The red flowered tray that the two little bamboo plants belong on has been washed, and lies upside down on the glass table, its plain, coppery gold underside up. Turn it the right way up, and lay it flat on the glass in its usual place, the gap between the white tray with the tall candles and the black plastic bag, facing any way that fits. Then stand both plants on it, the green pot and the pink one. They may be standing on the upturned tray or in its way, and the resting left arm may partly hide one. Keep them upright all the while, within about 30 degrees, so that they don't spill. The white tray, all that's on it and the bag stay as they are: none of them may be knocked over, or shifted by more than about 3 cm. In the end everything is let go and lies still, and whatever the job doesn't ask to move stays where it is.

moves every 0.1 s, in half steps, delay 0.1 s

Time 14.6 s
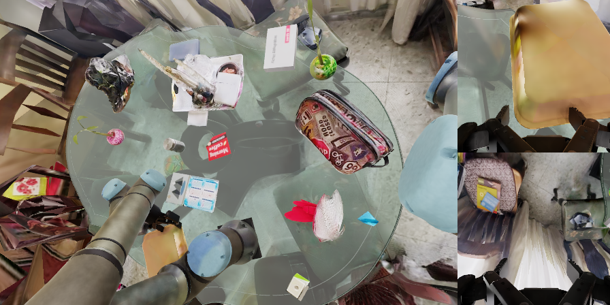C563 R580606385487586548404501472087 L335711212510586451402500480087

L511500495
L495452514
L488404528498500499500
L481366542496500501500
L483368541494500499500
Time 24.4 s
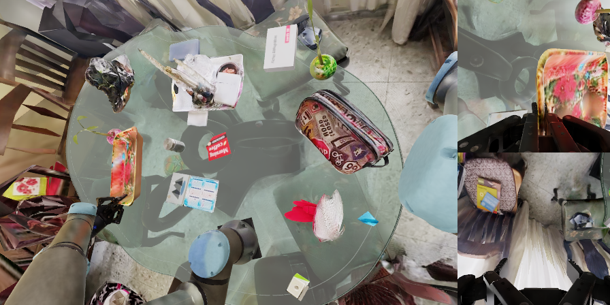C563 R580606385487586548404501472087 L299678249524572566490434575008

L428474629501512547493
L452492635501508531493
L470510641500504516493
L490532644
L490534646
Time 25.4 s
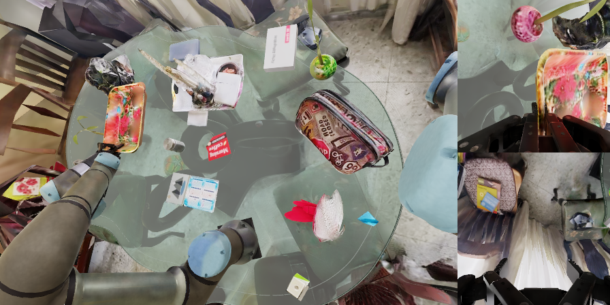C563 R580606385487586548404501472087 L286681298508576565512435575008

hold
L501508547
L504516594
L509526632498502500493
L508526628
L507532624
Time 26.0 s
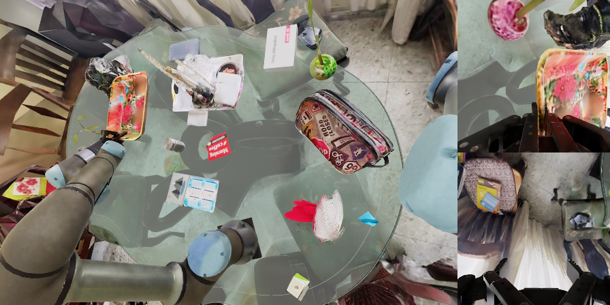C563 R580606385487586548404501472087 L287684314508576565513435575008

L508534619498502500493
L508552603
L507564587
L504580550
L503584528
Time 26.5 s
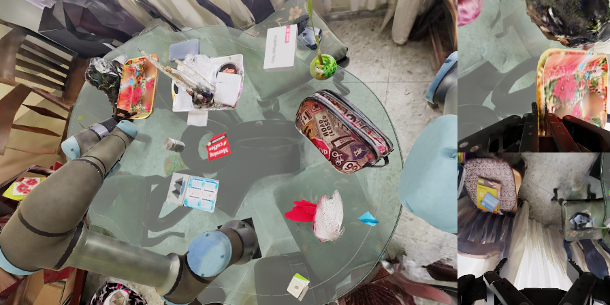C563 R580606385487586548404501472087 L288695338509577564514436575008

L501566506
L502548501
L502530500
L502532500
L500520500
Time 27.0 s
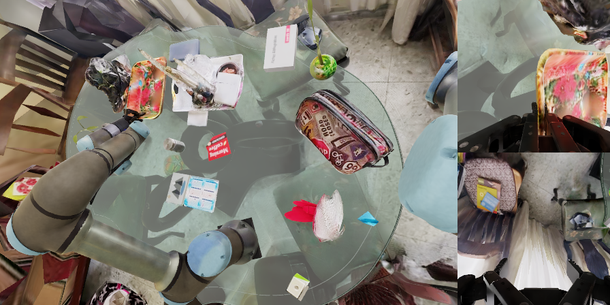C563 R580606385487586548404501472087 L288707340509577564514436575008

L502510500
hold
hold
L500498498498500499540
L500494498498500499540
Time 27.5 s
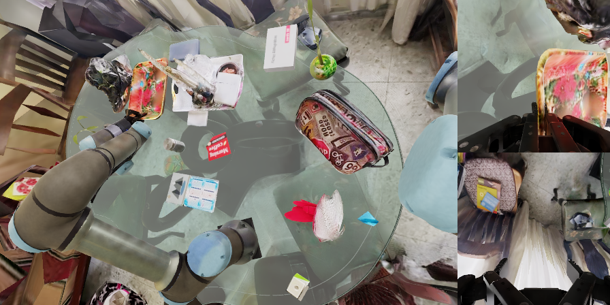C563 R580606385487586548404501472087 L289708340509577564514436575008

L499486496500500500540
L499478494500500502540
L498462482500500500540
L495448470500500500539
L476444450502504518525
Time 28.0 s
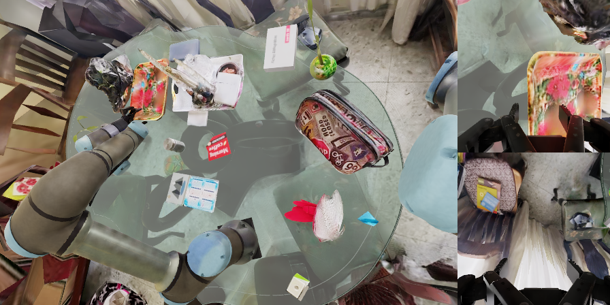C563 R580606385487586548404501472087 L288704338509577563514436576069

L458446438503508536512
L427460421500514566500
L411470413499518582500
L401480407488520594500
L404480408479518592500
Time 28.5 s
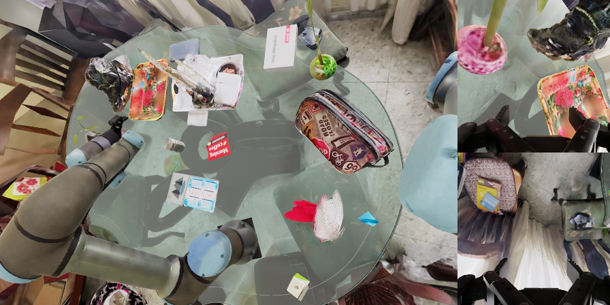C563 R580606385487586548404501472087 L275694323483575564546449573088

L415480420472512581500
L425484430474510570500
L448490449479506550500
L464496463486506534500
L486500483494502516500
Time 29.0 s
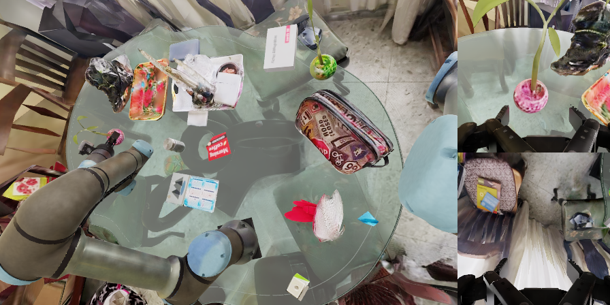C563 R580606385487586548404501472087 L258690307448566554569495572088

L494502491497502505500
hold
hold
hold
hold
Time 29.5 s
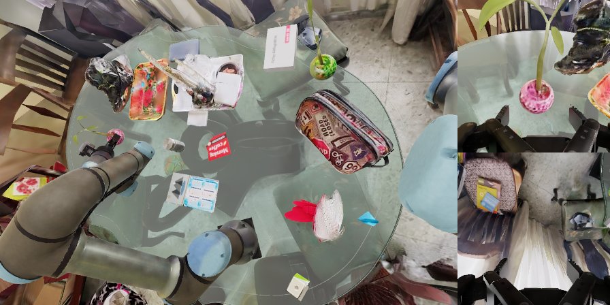C563 R580606385487586548404501472087 L257690306446565553570500572088

L483516514
L470534528
L460550539
L461548536
L465544533
L468542530
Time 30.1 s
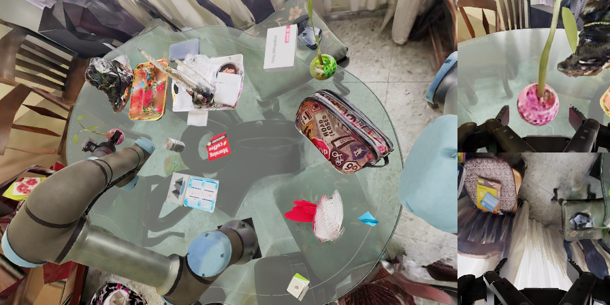C563 R580606385487586548404501472087 L250697312445564553570500572088

L470540528
L470538528
L470538528
L472540527
L482528519
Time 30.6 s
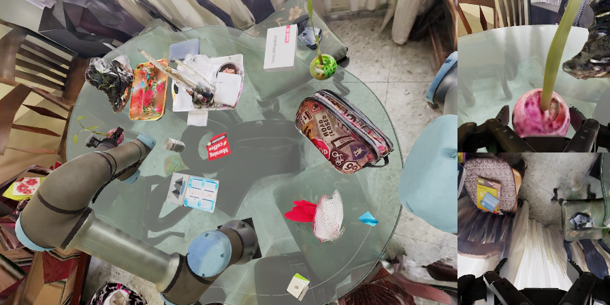C563 R580606385487586548404501472087 L243705319445564553570500572088

L494514508
L502504500
hold
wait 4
L500502500500500500460
L500502500500500500460
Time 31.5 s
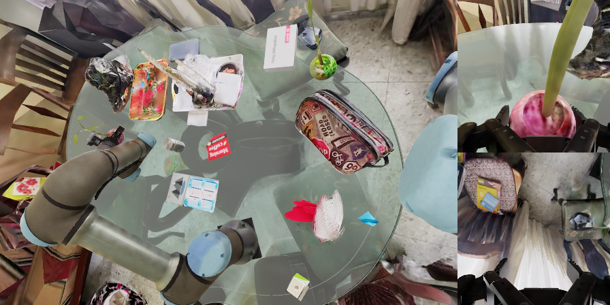C563 R580606385487586548404501472087 L241708320445565553570500572087

L500502500500500500460
L498504500500500500460
L498482500500500500460
L498462500500500500460
L500434500
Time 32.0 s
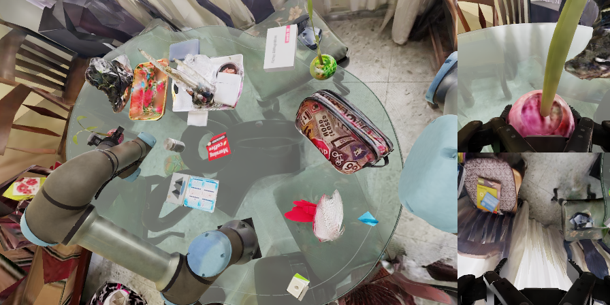C563 R580606385487586548404501472087 L241707320446565553570500572080

L498418500
L500440500
L498470500
L500496500
L498496500
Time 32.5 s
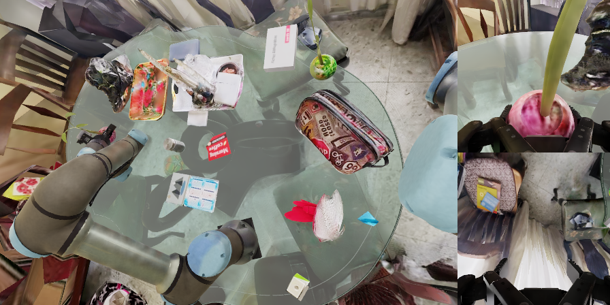C563 R580606385487586548404501472087 L241696320445565553570500572080

L498496500
L498496500
L498496500
L498496500
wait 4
L509478510
L515458519
L546452555500512500490
L569462580498522500490
L595470611498536500490
L598472616500538500490
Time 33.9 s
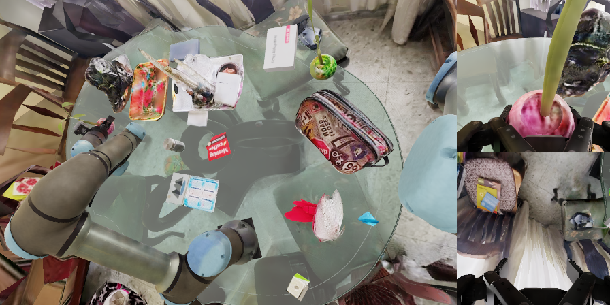C563 R580606385487586548404501472087 L249688331450564558576500565080

L602478623500542500490
L602482623500540500490
L604490625500542500490
L606498624500542498490
L606510623498542499490
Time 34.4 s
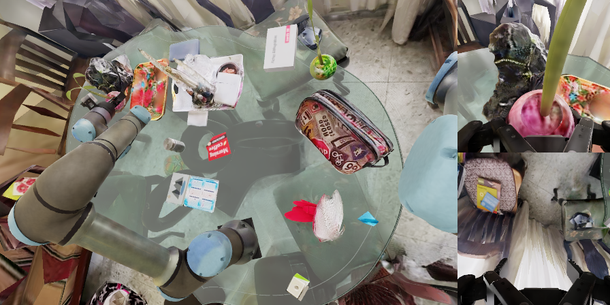C563 R580606385487586548404501472087 L272683358471564571592500538080

L604516623498540499490
L595534611500538500490
L587550603500534500490
L556582563500522500490
L531600534500510500490
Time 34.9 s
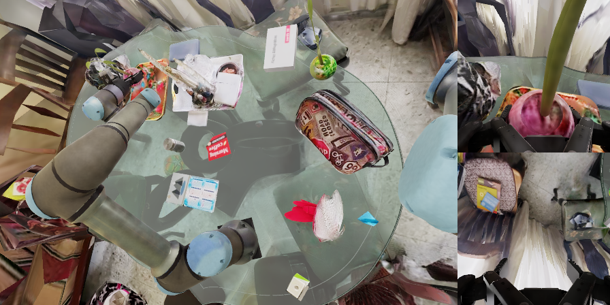C563 R580606385487586548404501472087 L293689383492564576600500510080

L507590504
L504564501
L502538500
L502536500
L502522501
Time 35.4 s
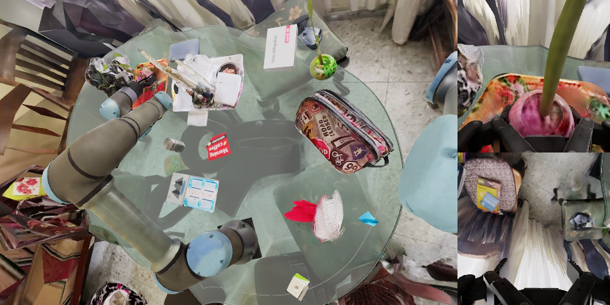C563 R580606385487586548404501472087 L295704386494564577600500507080

L502514501
L502504501
L502506500
hold
hold
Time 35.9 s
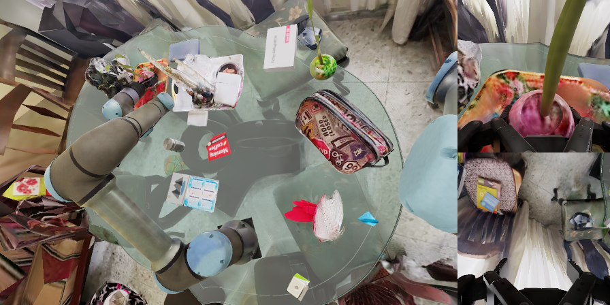C563 R580606385487586548404501472087 L295706386494564577600500507080

hold
hold
L500500500498500500514
L501500498498500500508
L503488485500500500508
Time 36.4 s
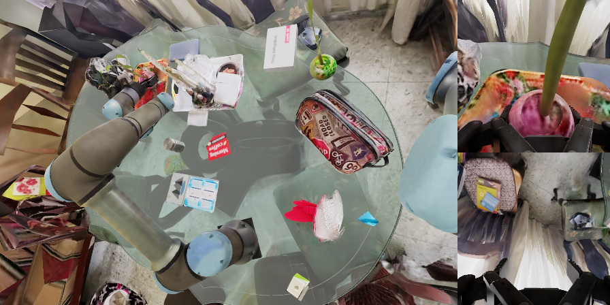C563 R580606385487586548404501472087 L295706386494564576600500507082

L502472473
L503456452
L502448442
L521444415493486498500
L539444396488472495500
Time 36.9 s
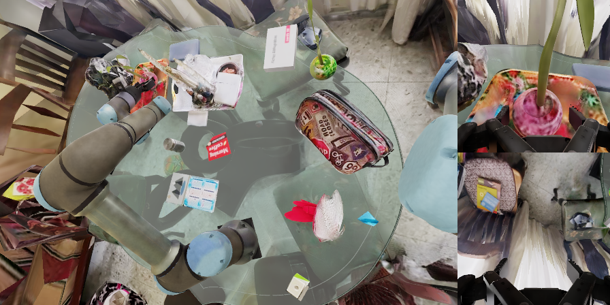C563 R580606385487586548404501472087 L296699377494564576600500508087

L561448378484456492500
L568448374484450492500
L576450372482448492500
L578450372482450492500
L591456383480466495500
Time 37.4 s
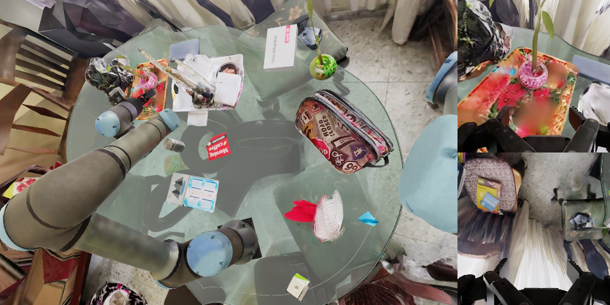C563 R580606385487586548404501472087 L310687349474574562591497541087

L604458393479478497500
L620466411476504502500
L632468423476518504500
L643478443475542506500
L649480454473554507500
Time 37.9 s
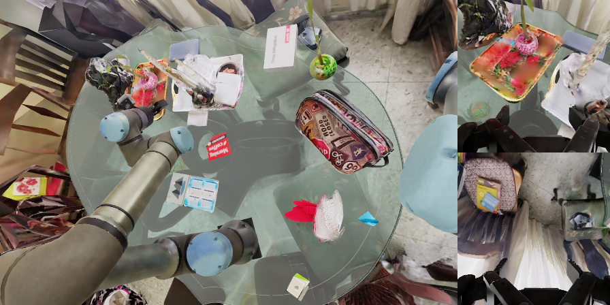C563 R580606385487586548404501472087 L336679328471584547589505545087

L653486469473568509500
L656488474473576509500
L657494487473584509500
L659496492473590509500
L659498503477594506500
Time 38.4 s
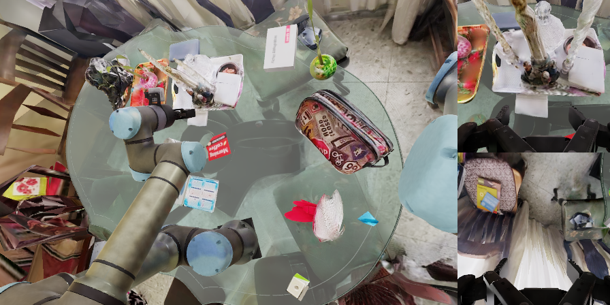C563 R580606385487586548404501472087 L371676322490592539598516488087

L658498505479596505500
L658502513480594501500
L657504520483590498500
L655510530485586489500
L653512535488584484500
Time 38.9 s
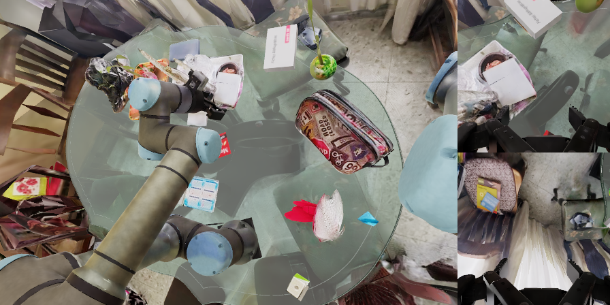C563 R580606385487586548404501472087 L407676325513596523564510423087

L649518544490580478500
L648520549493576473500
L642524560494568466500
L640526567494564460500
L632530577495556454500
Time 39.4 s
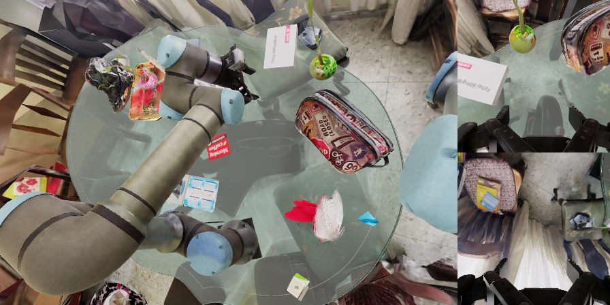C563 R580606385487586548404501472087 L441680336540591501509497400087

L627534582496552448500
L608532581496540450500
L592530574496532451500
L562522553498520466500
L544516539498514474500
